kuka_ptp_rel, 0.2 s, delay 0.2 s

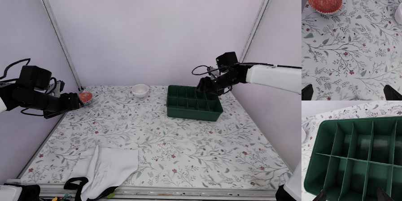R joints 17 107 88 -31 -7 20, 479 -252 177, 60 28 -75, 5 -95 -31, 66. L joints -5 70 58 -41 2 -21, 324 366 192, 61 -10 -78, 17 -95 25, 95. Camera -91 5 579, 77 3 -64, 2 -100 -2

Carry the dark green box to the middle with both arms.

R: PTP_REL {A1 -2.79, A2 3.44, A3 4.35, A4 -2.56, A5 0.32, A6 -1.81}
R: GRIP(65.3)
